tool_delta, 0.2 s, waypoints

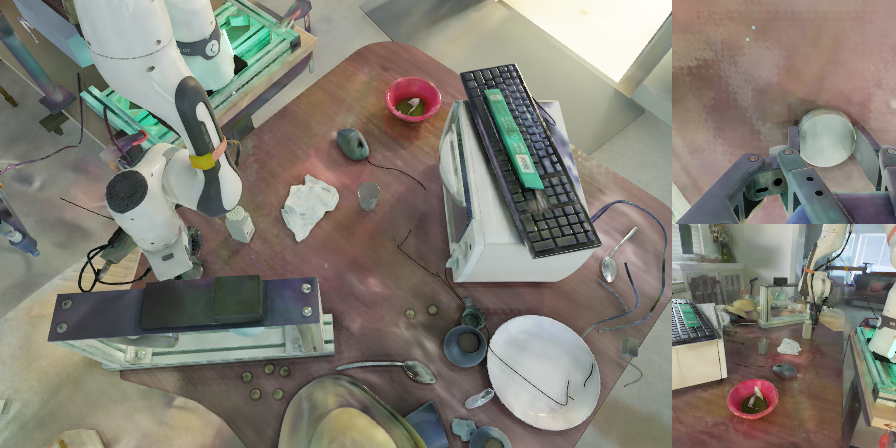R -333 950 368, 0 100 0, 35 0 94, 44. Camera 965, -1 89 45, 100 1 0

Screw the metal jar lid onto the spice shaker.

R504508452500500500460
